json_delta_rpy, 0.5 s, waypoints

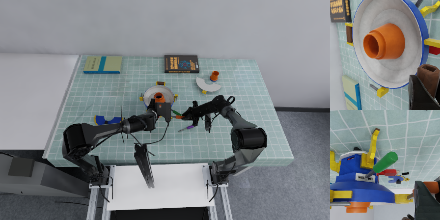R 267 -131 144, 7 70 -71, -100 10 0, 16. L 280 32 188, 68 -6 -73, -73 4 -69, 19. Camera -194 -8 968, 52 -2 -85, -1 -100 2

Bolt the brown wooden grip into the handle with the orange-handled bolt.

{"right": {"position": {"x": -0.1, "y": -0.2, "z": 0.3}, "rotation": {"roll": 0.0, "pitch": 0.1, "yaw": 0.0}, "grip": 0.00}, "left": {"position": {"x": -1.7, "y": -8.7, "z": -18.1}, "rotation": {"roll": 0.7, "pitch": -1.4, "yaw": -1.6}, "grip": 0.00}}
